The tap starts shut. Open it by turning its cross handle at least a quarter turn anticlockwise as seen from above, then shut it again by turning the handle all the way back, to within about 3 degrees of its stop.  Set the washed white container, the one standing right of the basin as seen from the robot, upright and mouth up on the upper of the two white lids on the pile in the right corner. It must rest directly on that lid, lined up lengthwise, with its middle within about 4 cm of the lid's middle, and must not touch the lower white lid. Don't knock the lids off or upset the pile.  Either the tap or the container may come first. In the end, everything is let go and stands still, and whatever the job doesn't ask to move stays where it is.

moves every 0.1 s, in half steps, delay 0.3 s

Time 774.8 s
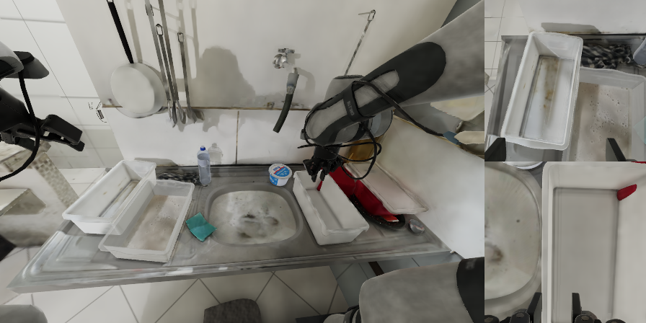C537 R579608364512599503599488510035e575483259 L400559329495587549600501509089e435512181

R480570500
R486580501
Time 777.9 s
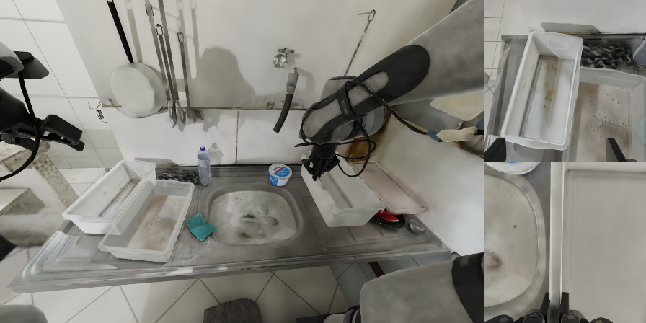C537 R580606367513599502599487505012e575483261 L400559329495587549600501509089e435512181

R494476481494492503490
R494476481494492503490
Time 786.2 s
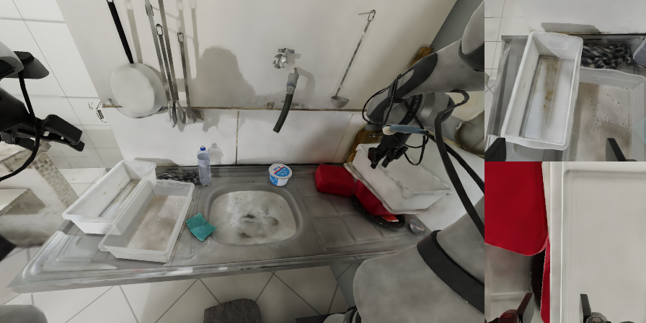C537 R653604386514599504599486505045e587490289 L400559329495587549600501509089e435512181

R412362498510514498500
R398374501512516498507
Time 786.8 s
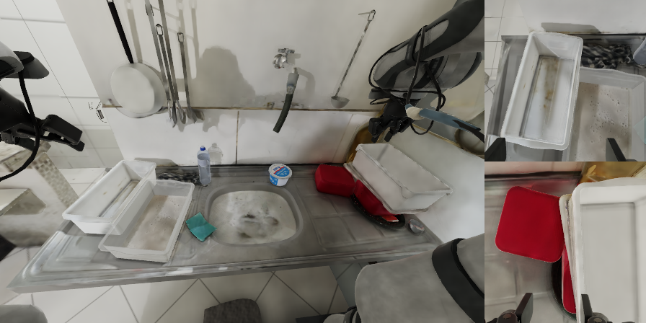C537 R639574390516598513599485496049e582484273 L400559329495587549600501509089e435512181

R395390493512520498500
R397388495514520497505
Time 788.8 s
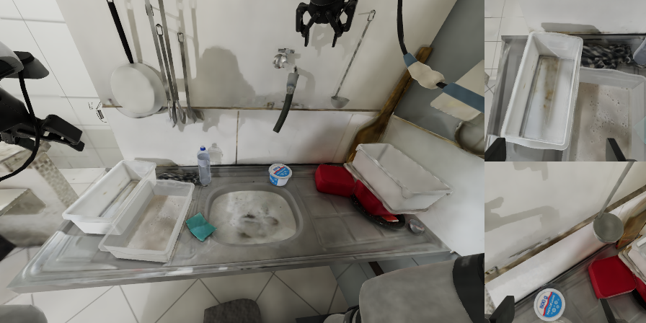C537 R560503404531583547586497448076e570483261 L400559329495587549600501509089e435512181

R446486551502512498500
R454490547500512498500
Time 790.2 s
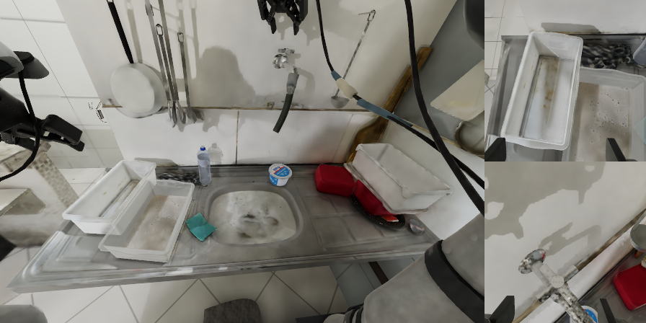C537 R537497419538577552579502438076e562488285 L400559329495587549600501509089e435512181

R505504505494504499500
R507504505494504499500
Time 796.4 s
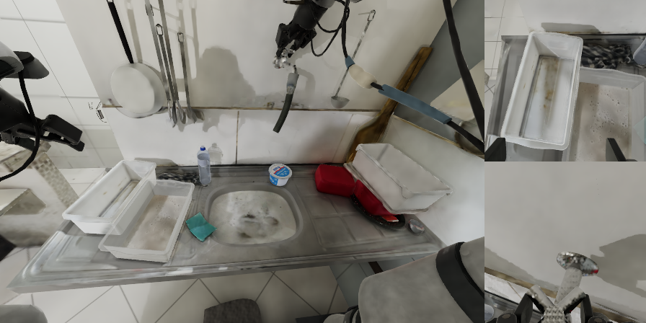C537 R540513429473578556591501542047e571485275 L400559329495587549600501509089e435512181

R487498496504424499490
R487498494504424499490
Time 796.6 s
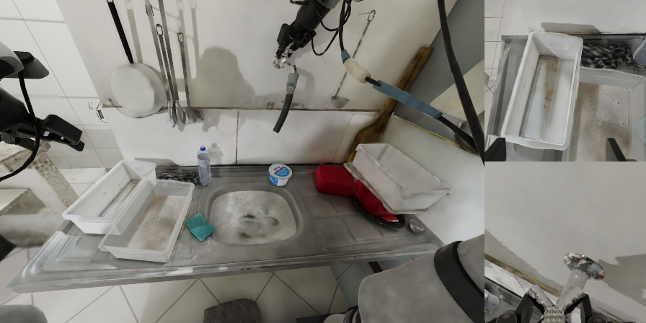C537 R539513429466578552585502553047e572485277 L400559329495587549600501509089e435512181

R487498494504422499490
R487498494504420499490
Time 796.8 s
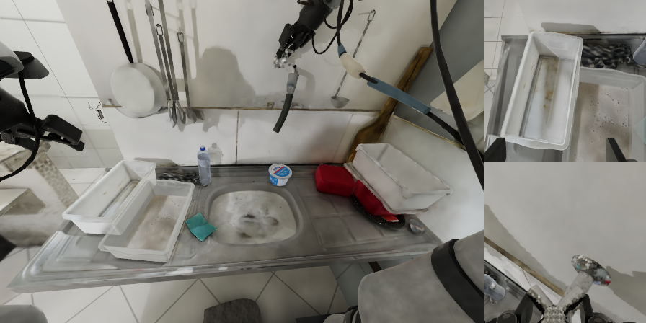C537 R539513429459578547577502564047e572486280 L400559329495587549600501509089e435512181

R489498496504434499490
R489498496504450499490
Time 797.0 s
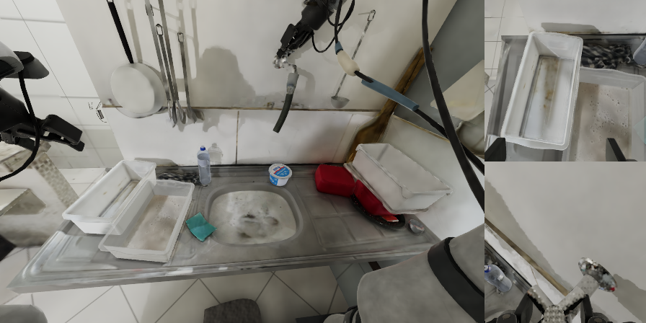C537 R539513428454578542568502573047e573487283 L400559329495587549600501509089e435512181

R491498498504464499490
R492498500504470499490
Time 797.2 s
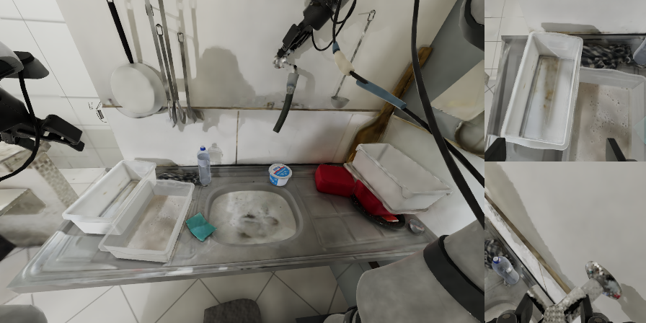C537 R538513428449578535558502581047e574488287 L400559329495587549600501509089e435512181

R492498500504472499490
R492498500504472499490
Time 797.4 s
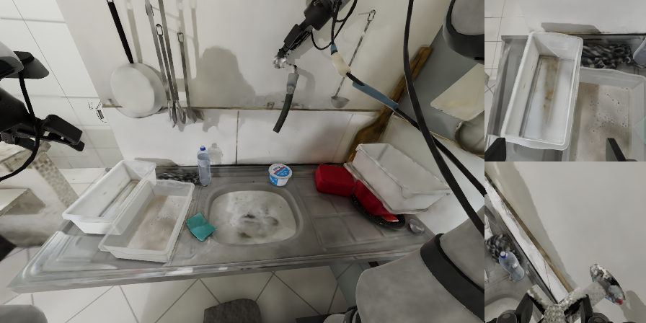C537 R538513428446578532553502585047e574489290 L400559329495587549600501509089e435512181

R492498500504476499490
R492498500504480499490
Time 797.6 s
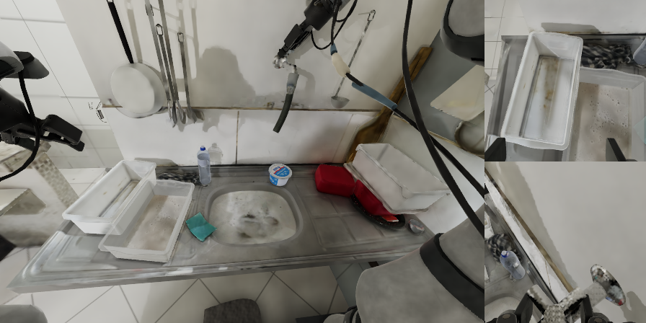C537 R538513428446578531552502586047e574490290 L400559329495587549600501509089e435512181

R492498501504486499490
R492498501504490499490
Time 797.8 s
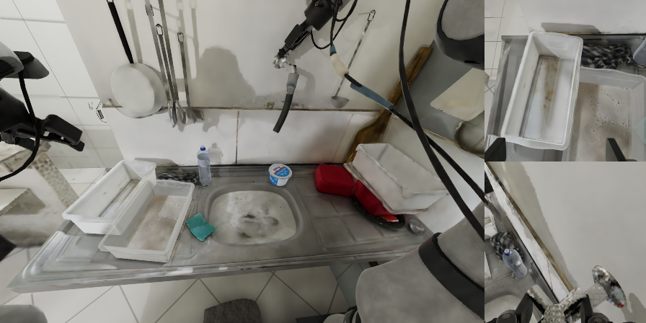C537 R538513428445578529548502587047e575490292 L400559329495587549600501509089e435512181

R492498501504490499490
R492498501504492499490
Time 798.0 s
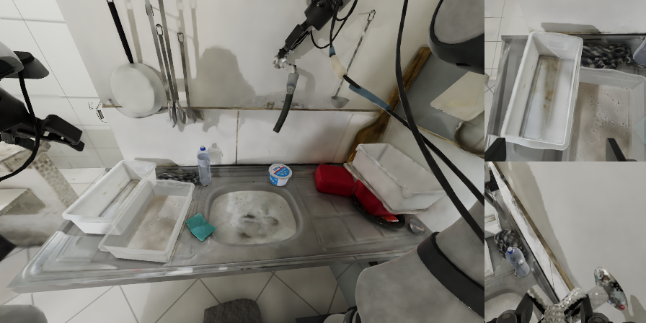C537 R538513427444578527546502589047e575491293 L400559329495587549600501509089e435512181

R492498501504492501490
R494498503504508499490
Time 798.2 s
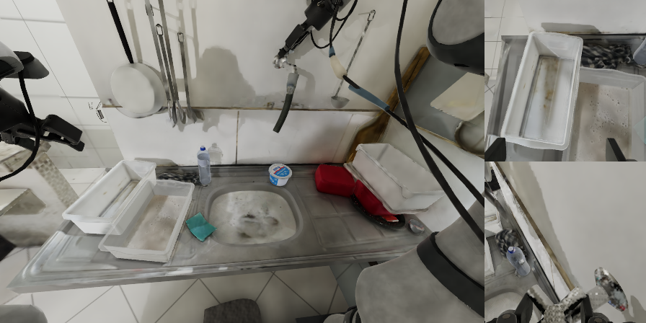C537 R538513427444578527545502589047e575491293 L400559329495587549600501509089e435512181

R495498505504526499490
R497498507504542499490
R498498509504556499490
R500498508506564499490
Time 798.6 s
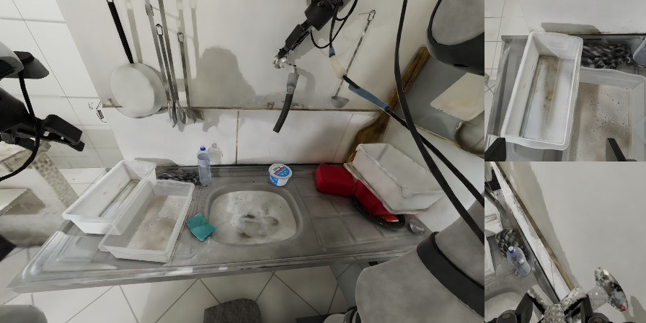C537 R538513427444578527546502589047e575491293 L400559329495587549600501509089e435512181

R500498508506566499490
R500498508508564499490
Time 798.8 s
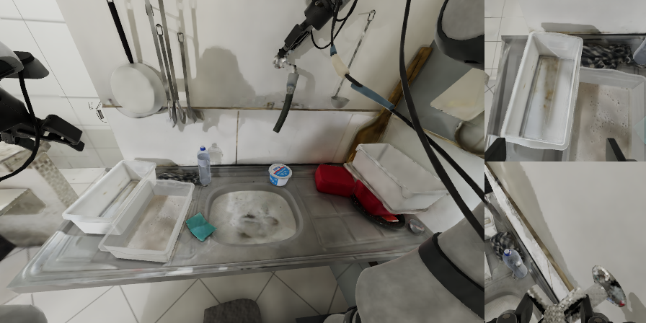C537 R538513428446578531553502585047e574490290 L400559329495587549600501509089e435512181

R501498508509562496490
R501496508509562496490
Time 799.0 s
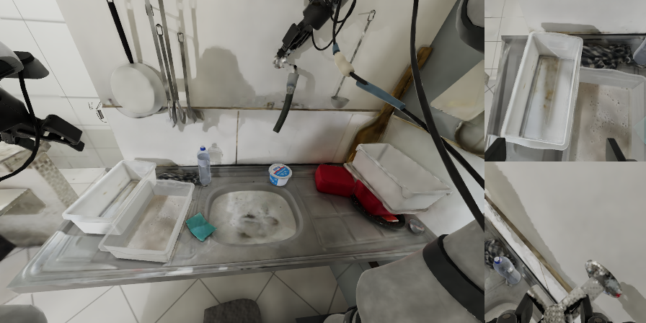C537 R539513428451579538565503576047e574488286 L400559329495587549600501509089e435512181

R501496508509560496490
R501496508509560494490
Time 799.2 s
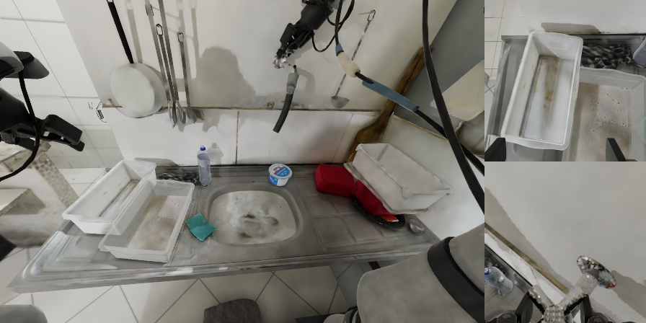C537 R539513429458579545576504565047e573486281 L400559329495587549600501509089e435512181

R503496507511558492490
R503496506511556492490
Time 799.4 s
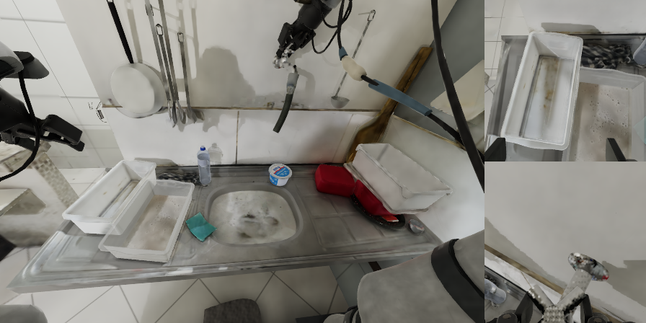C537 R539513429465579550585504552046e572485278 L400559329495587549600501509089e435512181

R503496506510554490490
R503496506510552490490
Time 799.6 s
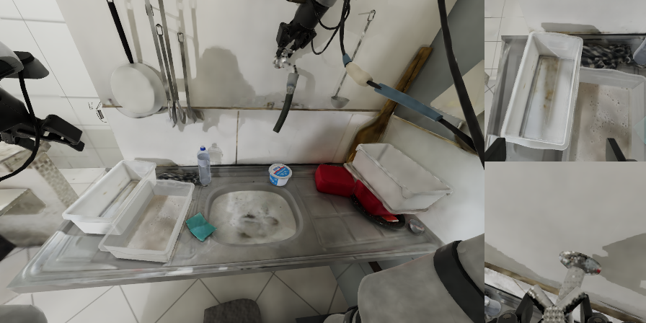C537 R540513429474580555593505537046e571485276 L400559329495587549600501509089e435512181

R503496504510552490490
R503496504510550488490
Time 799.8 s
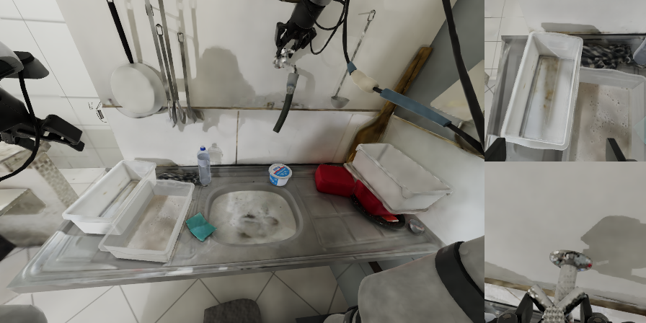C537 R540513429483580558597505522046e571485275 L400559329495587549600501509089e435512181

R505496503508550488490
R505496503506550487490
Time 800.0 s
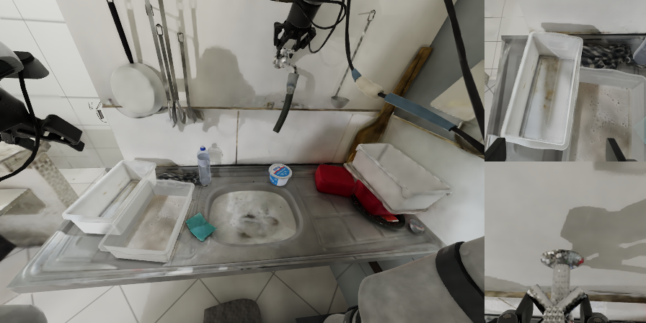C537 R541513429492580560600505507046e570484275 L400559329495587549600501509089e435512181

R504496501506552487490
R504496501504552487490
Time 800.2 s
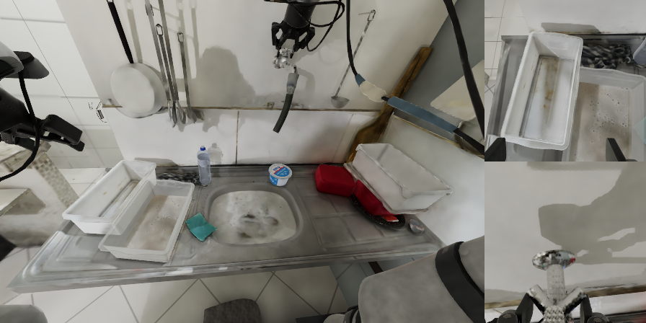C537 R542513429501580560600505492046e569485275 L400559329495587549600501509089e435512181

R504496501504552487490
R504496499501552486490
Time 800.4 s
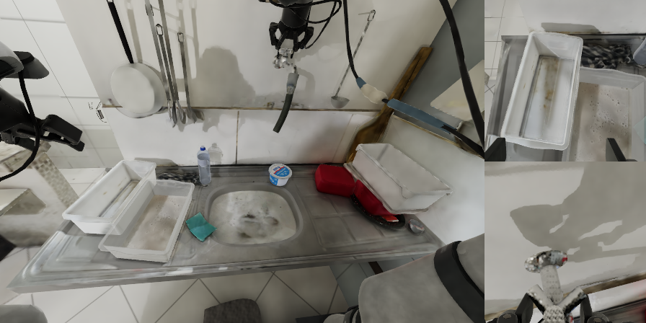C537 R542513429509580560597505478046e569485277 L400559329495587549600501509089e435512181

R504496499501554486490
R504496499501548486490
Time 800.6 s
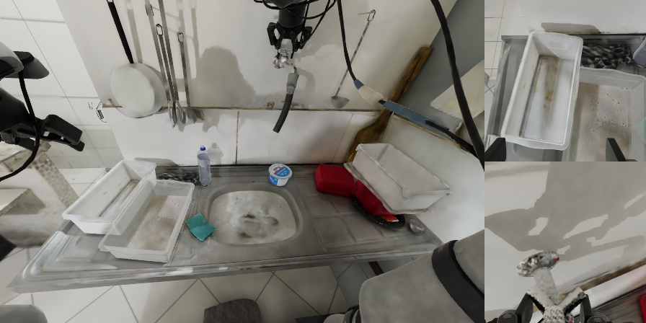C537 R543513429518580558593505464046e568486279 L400559329495587549600501509089e435512181

R504496499499542486490
R502496500499532486490
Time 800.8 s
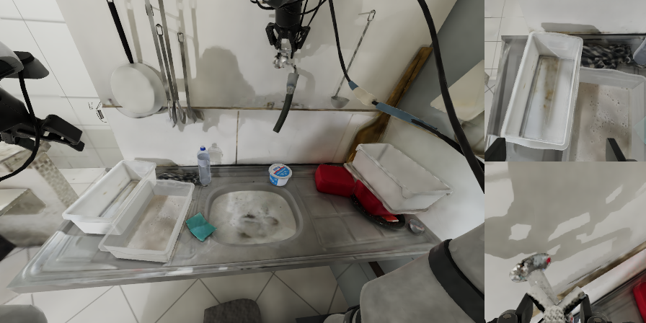C537 R543513429526580555587505451046e567487282 L400559329495587549600501509089e435512181

R502496500499526486490
R500496500502524491490
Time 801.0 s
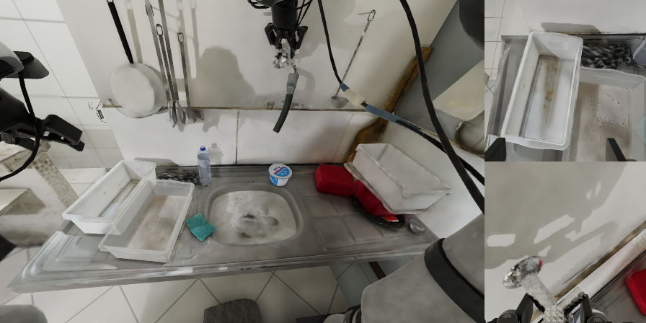C537 R543513429533580551580505440046e565488286 L400559329495587549600501509089e435512181

R498496500505522493490
R498494500507520495490
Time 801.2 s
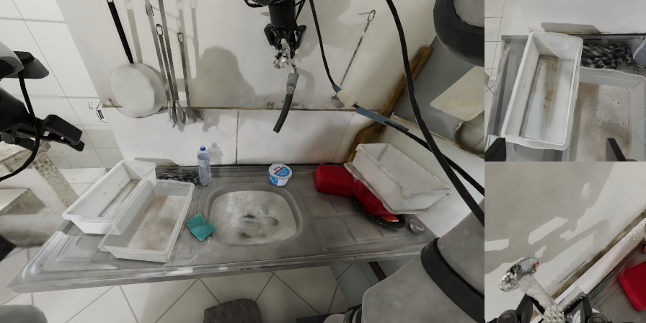C537 R544513429537580548578502437047e564490289 L400559329495587549600501509089e435512181

R498494500507518497490
R498494500507518497490
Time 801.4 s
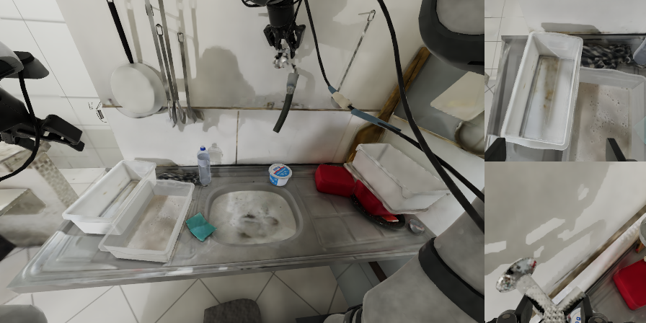C537 R544513429539580546577500436047e563491291 L400559329495587549600501509089e435512181

R498494500509518496490
R498494500509518496490
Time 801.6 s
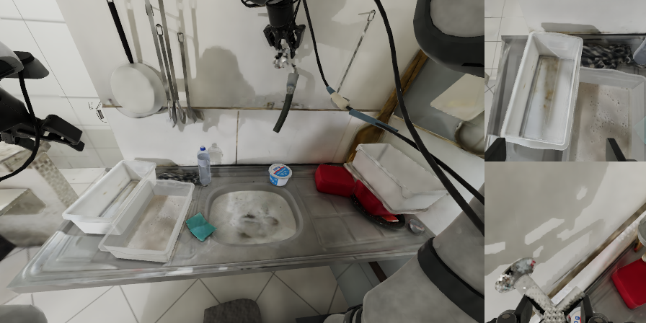C537 R544513429539580545576499435047e563491292 L400559329495587549600501509089e435512181

R498494500509518496490
R498494500509518496490
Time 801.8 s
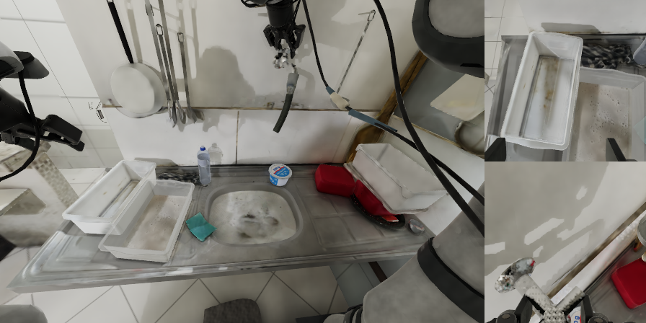C537 R544513429539580545576499435047e563491292 L400559329495587549600501509089e435512181

R498494500509518496490
R498494500509518496490
R498494500509518496490
R498494500509518496490
R498494500509518496529
R498494502509518496529
R481466483509514496529
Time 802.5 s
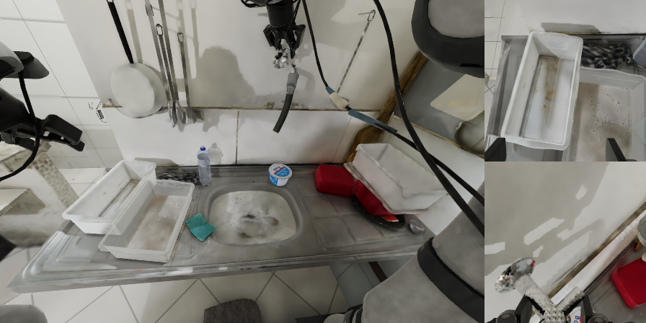C537 R544513429539580545576499435047e563491292 L400559329495587549600501509089e435512181

R461428467507500493522
R441388446504486491513
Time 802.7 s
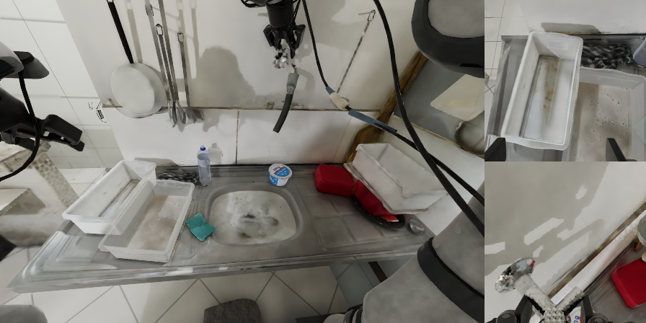C537 R544514429540580545575500434051e563491292 L400559329495587549600501509089e435512181

R434364429504480491500
R450388442502482491500
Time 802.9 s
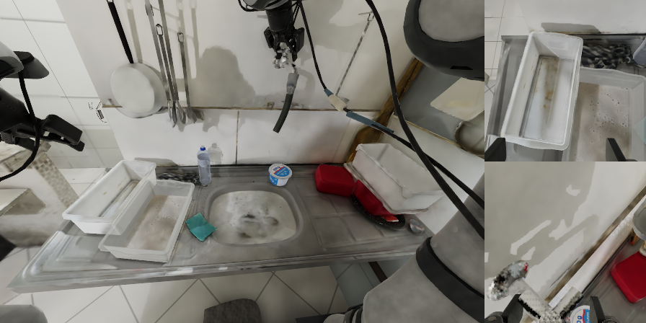C537 R545515429542580543570502429068e562492293 L400559329495587549600501509089e435512181

R471418457500482490500
R489446474500484488500
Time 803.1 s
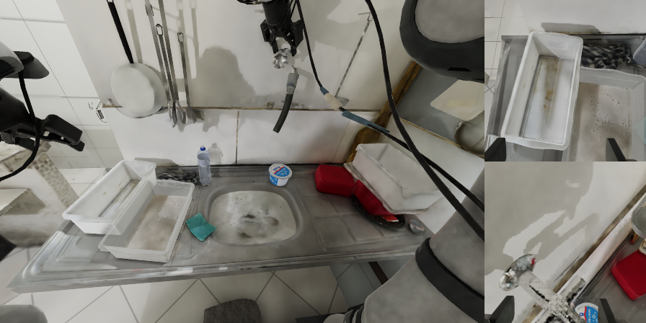C537 R541510426541580544570503429076e561492293 L400559329495587549600501509089e435512181

R497462484500486488500
R497466486500486488500
